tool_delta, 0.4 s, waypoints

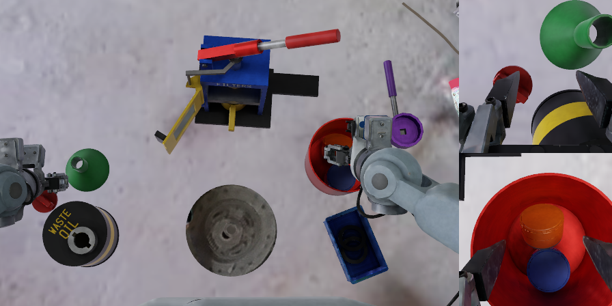R 250 1192 245, -4 94 35, 100 4 1, 75. L -382 1226 179, 2 98 20, 100 -3 6, 54. Camera 1329, 0 98 19, 100 0 0

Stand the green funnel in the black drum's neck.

R499500500500500500501 L521525489490504556501
